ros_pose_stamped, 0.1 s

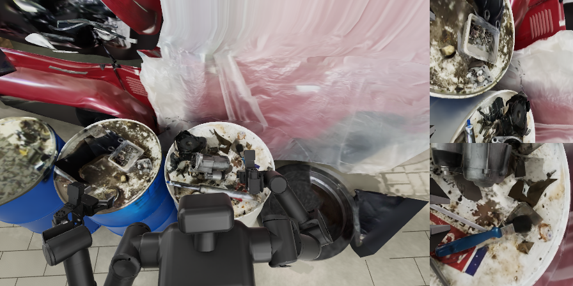R 381 -179 94, 57 9 -81, 5 -100 -8, 25. L 261 424 231, 76 -31 -57, -39 -92 -3, 107. Camera -120 -28 1176, 53 -2 -85, -4 -100 -1
right_pose: {position: {x: 0.3808, y: -0.1786, z: 0.0944}, orientation: {x: -0.952, y: -0.011, z: -0.303, w: 0.045}}
right_gripper: {position: 0.0254}
left_pose: {position: {x: 0.2611, y: 0.4241, z: 0.2310}, orientation: {x: 0.866, y: -0.185, z: 0.457, w: 0.081}}
left_gripper: {position: 0.1066}

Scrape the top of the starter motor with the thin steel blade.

right_pose: {position: {x: 0.3864, y: -0.1930, z: 0.0757}, orientation: {x: -0.981, y: 0.052, z: -0.185, w: 0.001}}
right_gripper: {position: 0.0213}
